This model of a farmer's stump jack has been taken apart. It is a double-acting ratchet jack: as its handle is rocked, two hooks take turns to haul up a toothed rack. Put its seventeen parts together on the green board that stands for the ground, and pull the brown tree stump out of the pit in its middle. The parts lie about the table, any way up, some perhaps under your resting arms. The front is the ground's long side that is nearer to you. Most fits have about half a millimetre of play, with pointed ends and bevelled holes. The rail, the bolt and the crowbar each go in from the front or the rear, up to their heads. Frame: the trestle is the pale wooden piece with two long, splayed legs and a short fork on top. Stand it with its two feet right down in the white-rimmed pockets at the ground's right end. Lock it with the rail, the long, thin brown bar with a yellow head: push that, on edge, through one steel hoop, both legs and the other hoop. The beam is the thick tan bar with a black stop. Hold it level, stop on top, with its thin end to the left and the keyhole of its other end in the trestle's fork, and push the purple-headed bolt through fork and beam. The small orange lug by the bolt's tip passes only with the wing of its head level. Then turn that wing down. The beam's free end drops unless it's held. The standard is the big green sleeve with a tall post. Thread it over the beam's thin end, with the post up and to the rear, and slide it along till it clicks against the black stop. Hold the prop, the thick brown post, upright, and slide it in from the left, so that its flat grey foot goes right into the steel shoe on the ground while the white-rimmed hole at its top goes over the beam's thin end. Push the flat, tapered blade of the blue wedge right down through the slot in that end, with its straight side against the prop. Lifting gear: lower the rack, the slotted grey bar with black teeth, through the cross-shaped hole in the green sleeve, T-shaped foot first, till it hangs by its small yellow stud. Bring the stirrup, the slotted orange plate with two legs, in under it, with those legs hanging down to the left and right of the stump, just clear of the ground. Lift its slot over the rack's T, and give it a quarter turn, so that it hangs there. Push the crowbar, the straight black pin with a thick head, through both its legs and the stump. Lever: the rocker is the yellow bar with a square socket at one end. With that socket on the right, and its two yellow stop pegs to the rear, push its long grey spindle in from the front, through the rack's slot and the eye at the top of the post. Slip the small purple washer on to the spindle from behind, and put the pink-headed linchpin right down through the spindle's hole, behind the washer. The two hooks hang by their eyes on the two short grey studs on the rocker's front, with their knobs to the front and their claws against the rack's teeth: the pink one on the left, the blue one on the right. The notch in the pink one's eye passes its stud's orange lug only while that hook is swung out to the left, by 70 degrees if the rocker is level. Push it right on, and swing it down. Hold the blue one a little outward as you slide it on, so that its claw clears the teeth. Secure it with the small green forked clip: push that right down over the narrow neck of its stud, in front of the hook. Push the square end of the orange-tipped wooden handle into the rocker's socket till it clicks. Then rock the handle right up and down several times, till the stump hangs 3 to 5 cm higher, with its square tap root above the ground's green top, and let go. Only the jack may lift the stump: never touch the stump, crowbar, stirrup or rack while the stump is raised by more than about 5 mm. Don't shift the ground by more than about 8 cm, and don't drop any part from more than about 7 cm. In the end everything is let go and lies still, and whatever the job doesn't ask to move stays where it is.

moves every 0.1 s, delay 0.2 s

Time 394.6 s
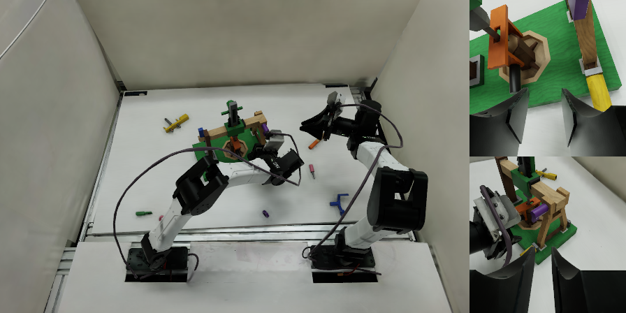C558 R551676395408504538538501593018 L513718390474543586594531513038

L536463502489520488500
L536462500491520489500
L533464498494519491500
L531466497495517492500
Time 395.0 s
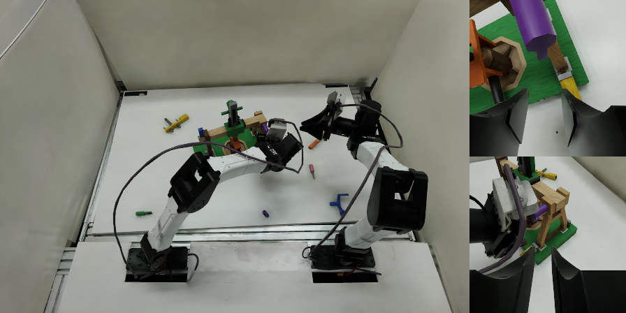C558 R551676395408504538538501593018 L520712394492558581598519496038

L527468496497515493500
L525468495498514493500
L523468495500514494500
L523466495500514494500
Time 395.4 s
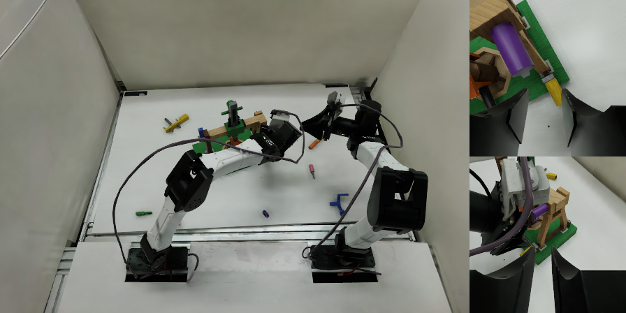C558 R551676395408504538538501593018 L525708395505564577598511484038

L524464496501513493500
L524462496502513493500
L523462496503513493500
L522462496503513493500
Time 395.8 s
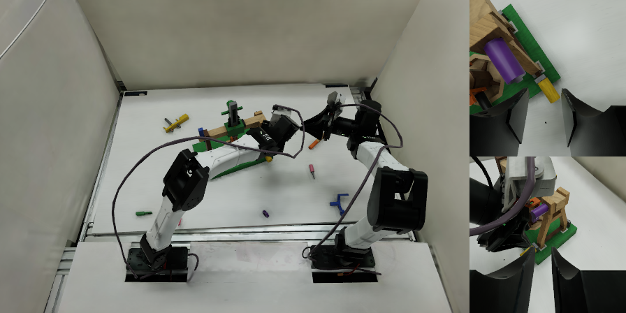C558 R551676395408504538538501593018 L527705396515567573596506474038

L522462497503514493500
L523461498504514492500
L522461500505514492500
L522461502506515492500
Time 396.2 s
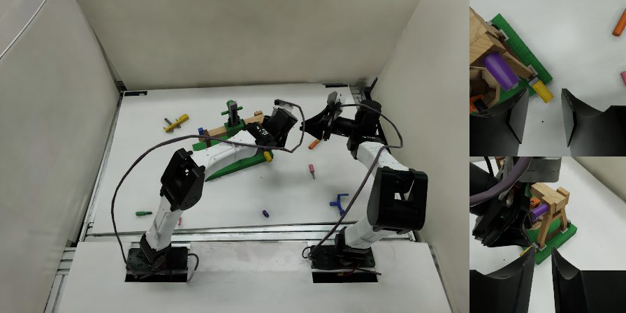C558 R551676395408504538538501593018 L530700396525567570594501465038

L523461507507515492500
L523460511508516492500
L523460517510516491500
L520462522511516492500
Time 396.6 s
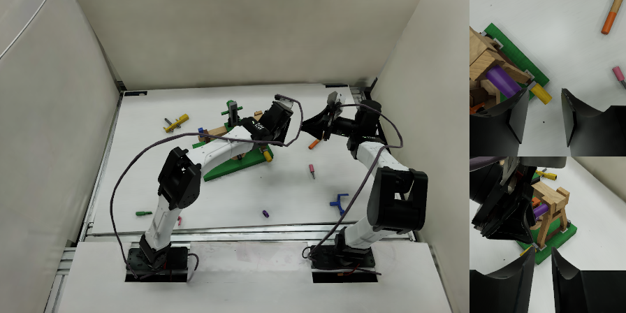C558 R551676395408504538538501593018 L531697398534568565590497456038

L518466526512516492500
L517469528513517493500
L517470531515519494500
L521473529516522494500
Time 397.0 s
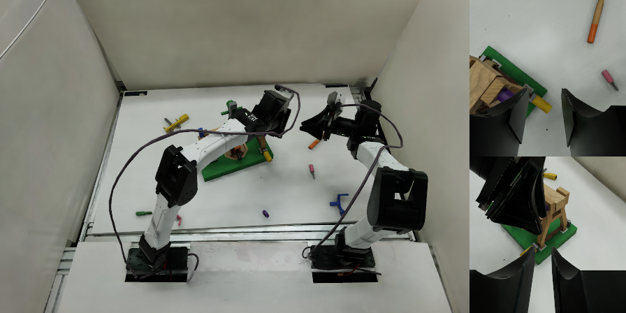C558 R551676395408504538538501593018 L531690406546562564584494446038

L522473530518524494500
L520473533520525494500
L519476526518521495500
L516472527520521495500
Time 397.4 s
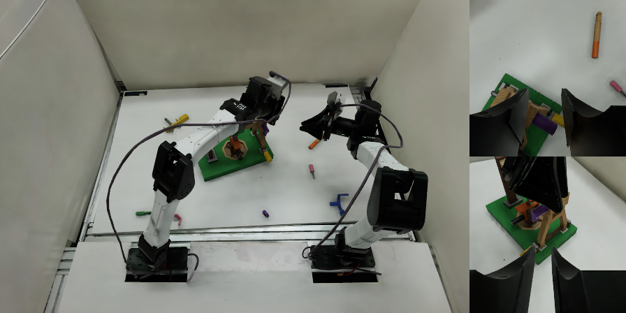C558 R551676395408504538538501593018 L529684416558554561574496433038

L514470526522522495500
L517473520519520496500
L508478523518517497500
L502483525517515498500
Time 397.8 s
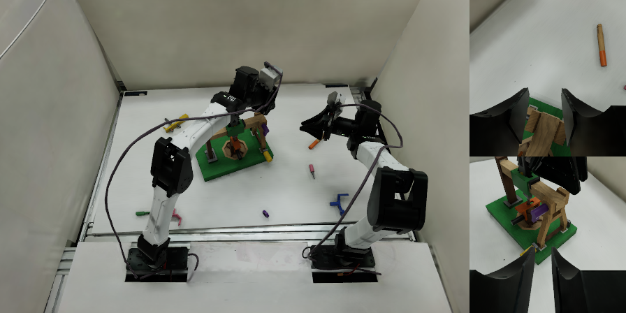C558 R551676395408504538538501593018 L526679426568545558564502423038

L502487522515514498500
L496495523512511499500
L493503521509509500500
L491509519506507501500
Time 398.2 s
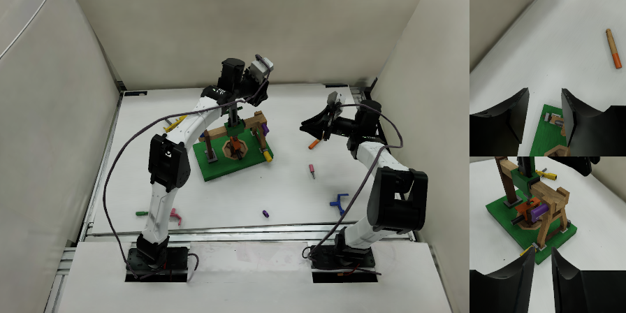C558 R551676395408504538538501593018 L519677434573540556558508419038

L488513518505506501500
L486516518503505502500
L485519516502505502500
L496516510502506502500
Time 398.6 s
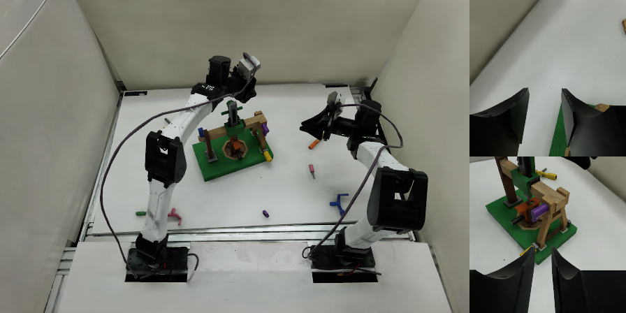C558 R551676395408504538538501593018 L509681441572540556558510419038

L495519508500506502500
L493519507500506502500
L487521509499505501500
L492516509500504501500
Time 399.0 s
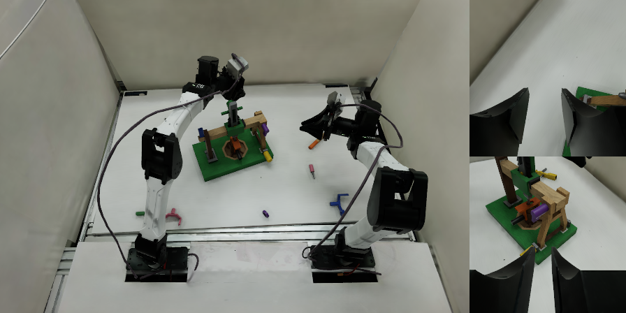C558 R551676395408504538538501593018 L500687444572543555557508419038

L489519509500504501500
L489522507499505501500
L486524507498505501500
L491521505499505501500
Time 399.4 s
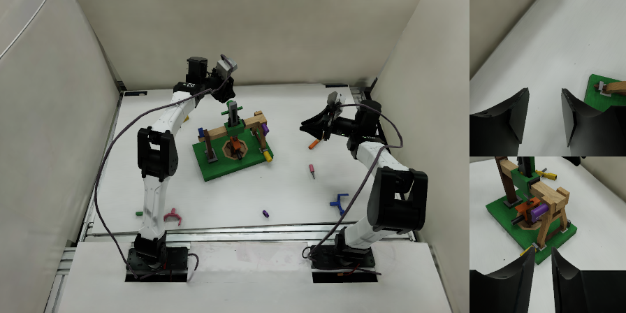C558 R551676395408504538538501593018 L490691448570545555559507420038

L488524505498504501500
L488523504498505501500
L485526504498505501500
L491525503498505501500
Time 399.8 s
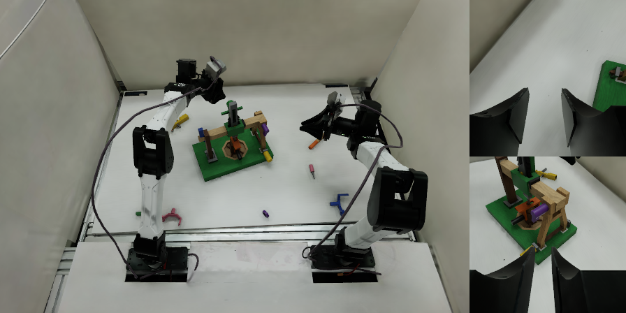C558 R551676395408504538538501593018 L480695450569547555560505420038

L487525503498505501500
L487525501497505500500
L483526501497505500500
L490523501498505500500
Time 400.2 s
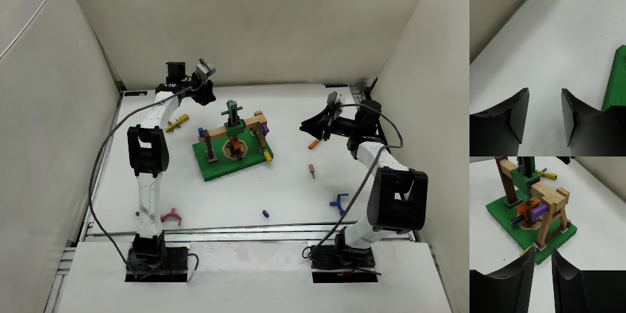C558 R551676395408504538538501593018 L469700452568549554562502421038

L487524501498505499500
L487524499498505499500
L483525499497505498500
L490523499498505499500
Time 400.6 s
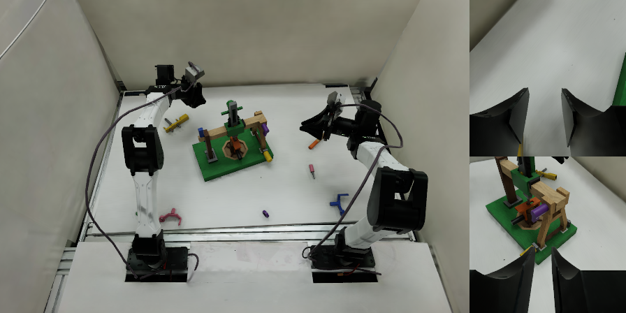C558 R551676395408504538538501593018 L459704453567551554563499423038

L487526497497505498500
L487526496497505498500
L484526495497505497500
L490524496497505498500
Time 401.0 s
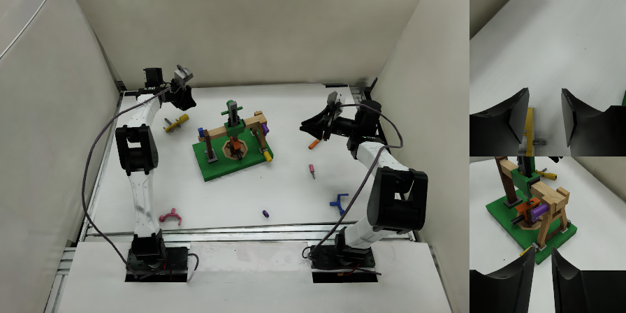C558 R551676395408504538538501593018 L448709452566551554565496424038

L488526497497504498500
L490526498498503498500
L492522499499503497500
L493519500500503498500
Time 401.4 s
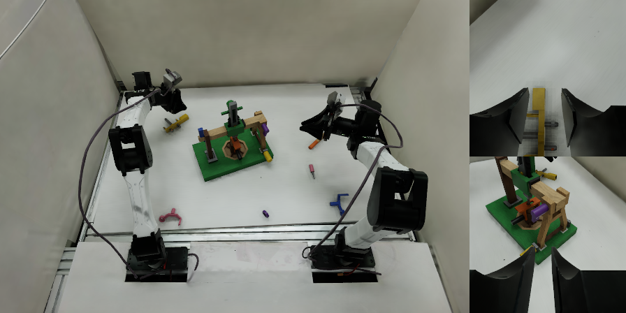C558 R551676395408504538538501593018 L437713452566552555567493426038

L496519500500504498500
L506523501500505498500
L514524501499506498500
L519523501499506498500
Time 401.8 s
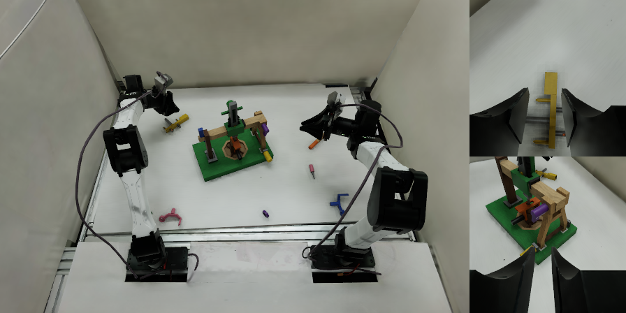C558 R551676395408504538538501593018 L429716451564552557570491429038

L520522501500506498500
L520520502500506498500
L519520502501506498500
L519520503501506499500
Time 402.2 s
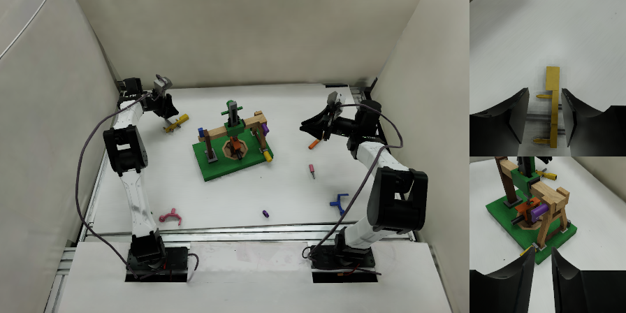C558 R551676395408504538538501593018 L429719451565552555570489429038

L519518503501506499500
L519515503501505499500
L519513503501505499500
L518511503502505499500
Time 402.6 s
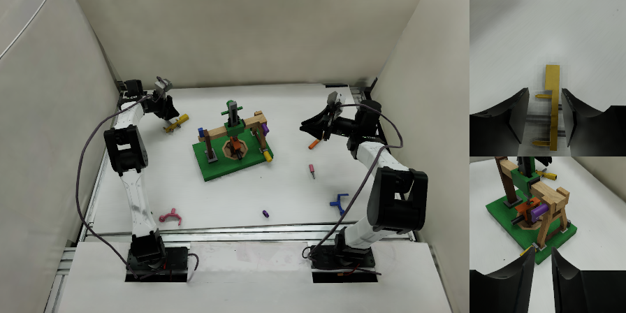C558 R551676395408504538538501593018 L429722450565553555569488429038

L518511502502505499500
L519511502501506499500
L517510502501505499500
L514507502501504499500
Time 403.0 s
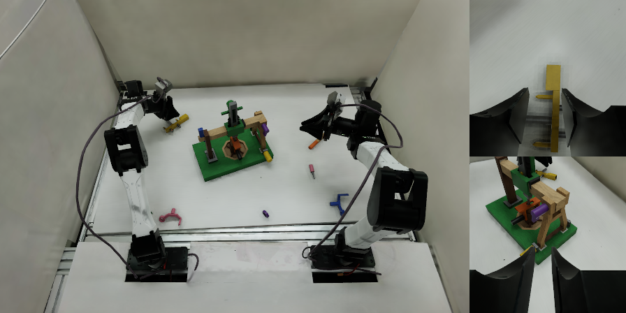C558 R551676395408504538538501593018 L429723451565552555569489429038

L511499503502503500500
L506492503503502500500
L500491503
L497492502
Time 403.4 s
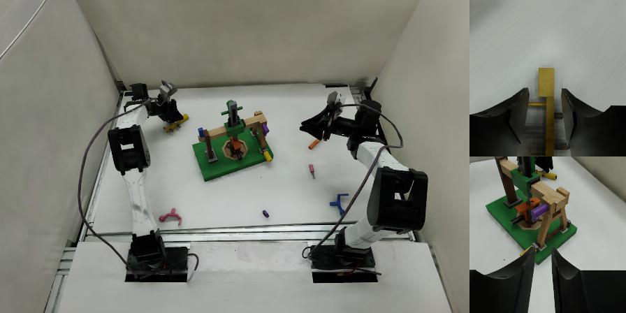C558 R551676395408504538538501593018 L434727451568552552566487426038

L497492502
L497494502
L498494501
L499495501
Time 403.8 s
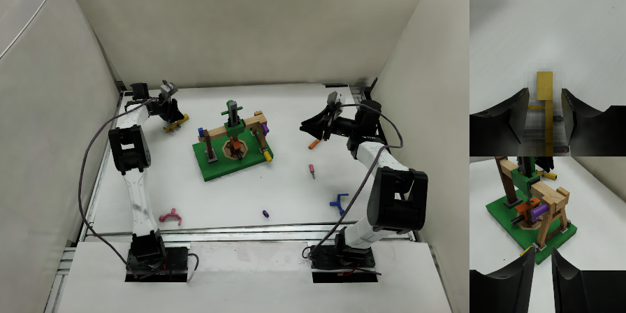C558 R551676395408504538538501593018 L434726451568551552566488426038

L500498499
L500498499
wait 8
L505505503500500500505
L509510506501500500505
L510512507
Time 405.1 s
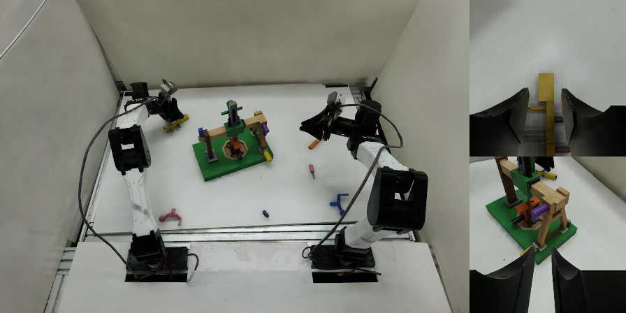C558 R551676395408504538538501593018 L434725451568551552566489425039

L510516507
L510521506
L508525504
L506529503496498500500
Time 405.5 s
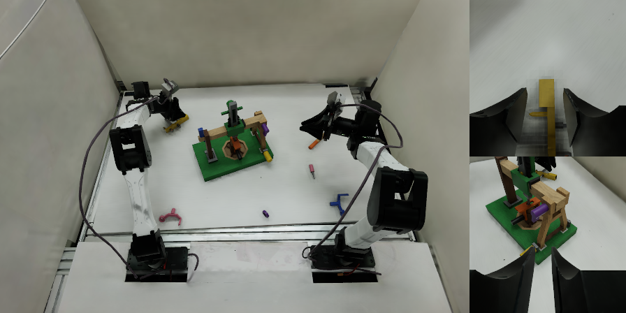C558 R551676395408504538538501593018 L436724453569549553565492424043

L504532501495498500500
L503534501494498500500
L503537501494498500500
L503537501494498500500
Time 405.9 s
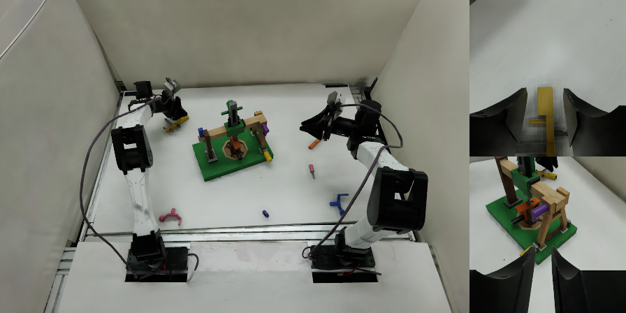C558 R551676395408504538538501593018 L438724454569549553564492424043

L503532502495498500500
L502527503496498501500
L501524503497498501500
L500523503497498501500
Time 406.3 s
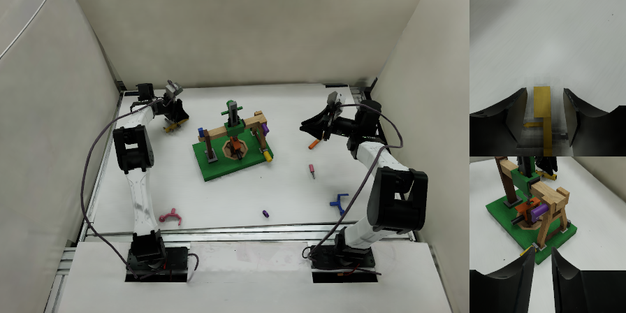C558 R551676395408504538538501593018 L439728453570549552564490424043

L499523503497497501500
L499523503497497501500
L499521502497498500500
L500515501
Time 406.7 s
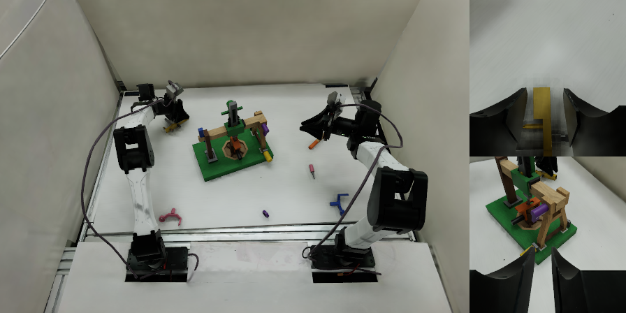C558 R551676395408504538538501593018 L439730454569550552564490424043

L500505501
L499496502
L500496501
L500497501
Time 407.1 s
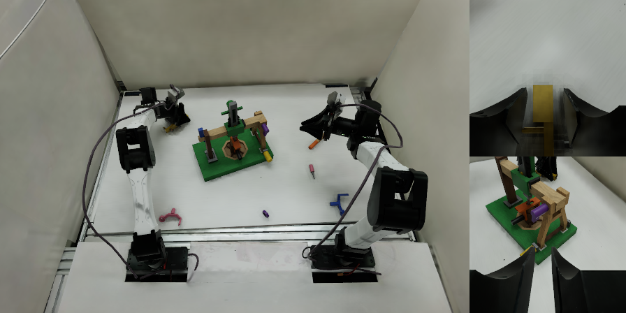C558 R551676395408504538538501593018 L439734454568551552565488425043

L500497501
L500497501
hold
hold
hold
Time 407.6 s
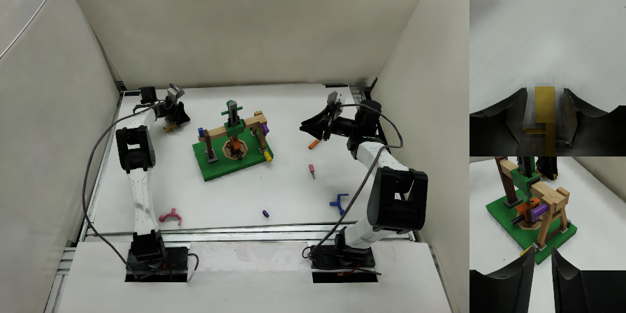C558 R551676395408504538538501593018 L438733454568551552565489425043

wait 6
R496502498505503495500 L500501499500500500460
R492504496510506489500 L500500499500500500460
R485503489515508485500 L500500499500500500471
R477499480519507482500 L500501499500500500480
